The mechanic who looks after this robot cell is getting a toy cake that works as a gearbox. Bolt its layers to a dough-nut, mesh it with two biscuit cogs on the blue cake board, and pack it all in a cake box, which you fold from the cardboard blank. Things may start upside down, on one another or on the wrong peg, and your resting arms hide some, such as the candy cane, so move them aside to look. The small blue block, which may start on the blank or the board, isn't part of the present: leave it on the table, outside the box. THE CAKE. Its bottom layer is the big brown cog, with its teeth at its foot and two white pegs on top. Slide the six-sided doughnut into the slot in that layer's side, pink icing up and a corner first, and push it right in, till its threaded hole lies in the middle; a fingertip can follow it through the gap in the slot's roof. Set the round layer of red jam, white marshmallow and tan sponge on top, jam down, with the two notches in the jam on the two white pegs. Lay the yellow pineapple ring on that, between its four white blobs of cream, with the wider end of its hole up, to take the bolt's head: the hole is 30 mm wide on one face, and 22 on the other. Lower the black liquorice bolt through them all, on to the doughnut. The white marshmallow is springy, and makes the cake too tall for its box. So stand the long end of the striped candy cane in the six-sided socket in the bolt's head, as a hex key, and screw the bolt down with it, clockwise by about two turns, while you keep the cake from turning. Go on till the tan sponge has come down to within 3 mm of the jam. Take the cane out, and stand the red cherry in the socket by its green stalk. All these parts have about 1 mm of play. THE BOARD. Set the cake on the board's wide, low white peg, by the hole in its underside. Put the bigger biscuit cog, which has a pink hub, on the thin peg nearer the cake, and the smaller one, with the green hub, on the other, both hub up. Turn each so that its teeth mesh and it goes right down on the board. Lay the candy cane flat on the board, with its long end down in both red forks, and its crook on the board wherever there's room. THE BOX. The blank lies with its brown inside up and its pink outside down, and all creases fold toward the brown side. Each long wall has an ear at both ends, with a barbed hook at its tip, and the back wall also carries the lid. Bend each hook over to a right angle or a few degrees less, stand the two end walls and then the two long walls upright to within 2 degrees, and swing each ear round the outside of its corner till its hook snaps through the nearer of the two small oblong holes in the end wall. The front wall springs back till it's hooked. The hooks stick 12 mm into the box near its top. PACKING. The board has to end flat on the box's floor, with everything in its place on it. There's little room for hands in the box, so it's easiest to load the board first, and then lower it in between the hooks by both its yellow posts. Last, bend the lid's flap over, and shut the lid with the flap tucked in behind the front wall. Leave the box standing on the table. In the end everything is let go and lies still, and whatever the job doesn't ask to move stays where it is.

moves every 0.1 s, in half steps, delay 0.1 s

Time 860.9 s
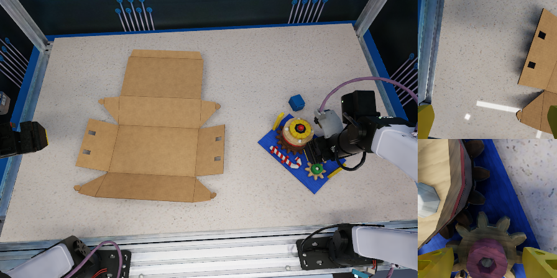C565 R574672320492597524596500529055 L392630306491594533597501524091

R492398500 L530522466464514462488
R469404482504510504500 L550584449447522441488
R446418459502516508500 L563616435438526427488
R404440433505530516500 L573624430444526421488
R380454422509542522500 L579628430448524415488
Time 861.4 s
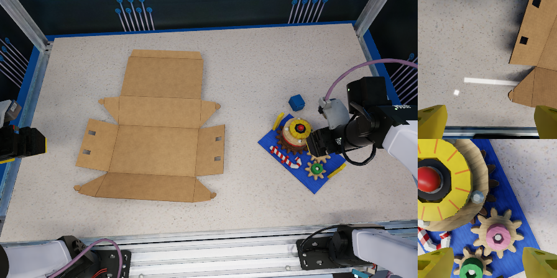C565 R571658320491596527596501528055 L394636303510598515597487519070

R369472412511552523500 L571600442460516430488
R377486410509564526500 L560570455475512445488
R384494420504572532500 L549536470490508466488
R386496432504578540500 L539522480497504476489
R385498442501578552500 L533520486497502484493
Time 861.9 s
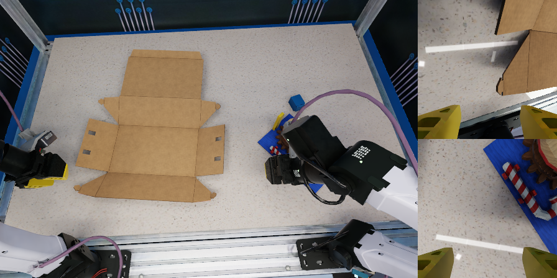C565 R538654299480593532598516514055 L403657293544589488589458517045

R375500448499576564500 L530520490499500486500
R368504455498574572500 L526514493497500488500
R360502457498572576500 L522506493497500488500
R377496474500564570500 L520502495497500488500
R395490491501554562500 L522500493497500488500
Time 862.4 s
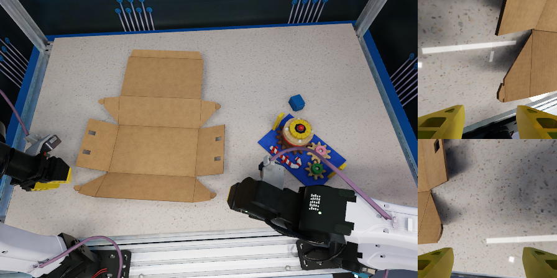C565 R517659284466587535590541485055 L404660292545588488589457517041

R426486512504542546500 L522500493497500488500
R447486521508530532500 L522500491495500488500
R463490522507520522500 L522500491495500486500
R471494521509514516500 L522500491495500486500
R481492517509510512500 L522500491495500486500
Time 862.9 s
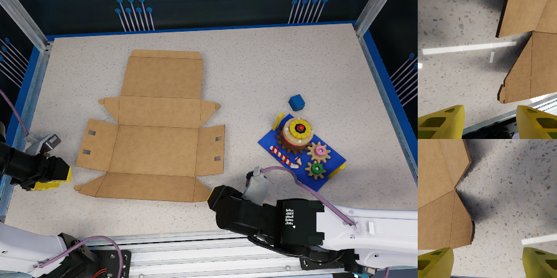C565 R504662282456580541575558467055 L404660293545589489589457517041

R487490515508508510500 L522500491495500488500
R493486512508508508500 L521500489495500488500
R495486510508508506500 L521500489495500488500
R497488510508508506500 L519500489495500488500
R497488510508508506500 L517500489495500490500
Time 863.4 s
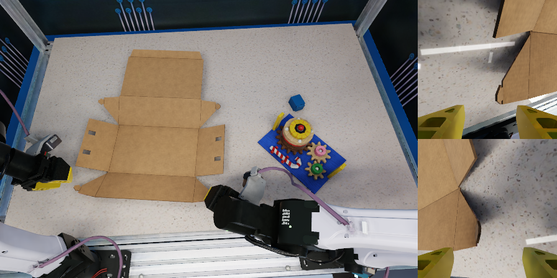C565 R502662282454579541573560467055 L405660293546588489588456517041

R497488510508508506500 L517500489495500490500
R497488510508506504500 L517500489495500490500
R499488510508506504500 L515500489495500490500
R499488512508508504500 L516500491495502490500
R499488510508508504500 L515500489495502490500
R499488510508506504500 L516500491495500490500
R497488510508506504500 L516500491495500490500
R499488510508506504500 L516500491495500490500
R497488510508506504500 L515500489495500490500
R497488510508506504500 L515500489495502490500
R497488510508506504500 L513500489496502492500
R496488508508506504500 L514498491496502492500
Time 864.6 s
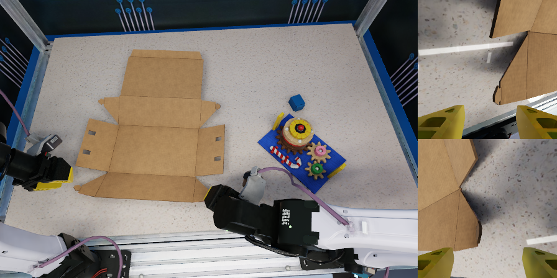C565 R502662282454578541572560467055 L405660293547588490588455517041

R497488510508506504500 L513498489494500492500
R497490510506506504500 L513500489494500492500
R496490508506506506500 L513500489494502492500
R496490506504506504500 L511498489494502492500
R496490506504506504500 L511498489496500492500
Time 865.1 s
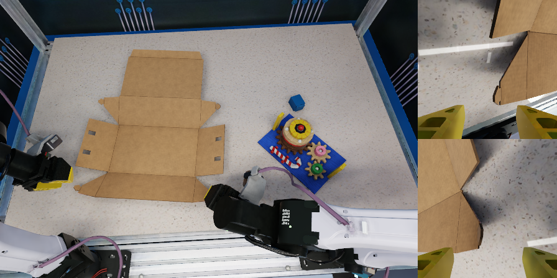C565 R502662283454578543572561467055 L405660293547587490587455517041

R498492508504506504500 L512498491496500492500
R498492506506504504500 L512498491496502494500
R498492506506504504495 L513498489496502494500
R498492506506504504495 L511498489496502494500
R498492508504506504490 L511498489496500494500
R498492508504506504490 L512498491496500494500
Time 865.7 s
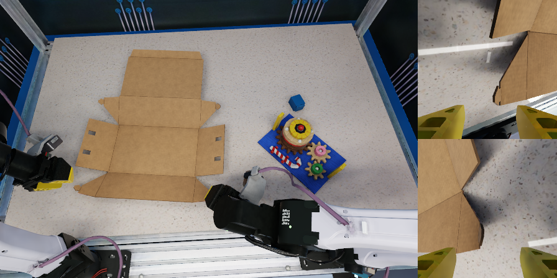C565 R502662283454578543572561467050 L405660293548587489587454517041

R498492506504504502492 L512498491496502494500
R498492504 L512498491496502494500
R498492504 L512498491496502494500
R498494504 L512498491496502494500
R498494504 L512498491496500494500
R498494504 L512498491496500494500
R498494504 L509498490496500494500
R498494504 L510498492496500494500
R498494502 L510498492496500494500
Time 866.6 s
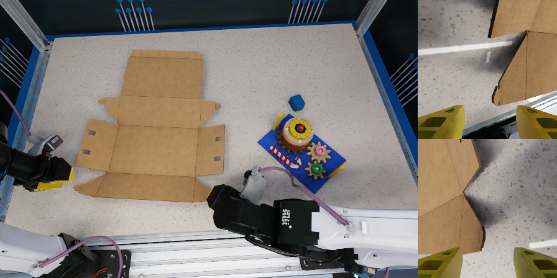C565 R502661284454577544571562467041 L406660293548587489587454517041

R498494502 L510498492496500494500
R496494500 L510498492496500494500
R496496498 L510498492496500494500
R496496498 L508496492496502496500
R496496498 L506496492
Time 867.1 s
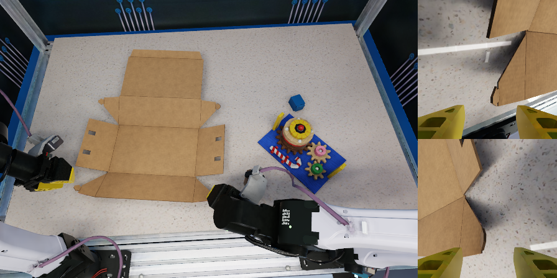C565 R502661284455577545571562466041 L406660293549587489587453517041

R496496498 L506496494
R496496498 L504498494
R496496498 L504498494
R496496498 L504498494
R496496498 L504498496
R496496498 L502496496
R498496500 L502498496
R498496500 L502496496
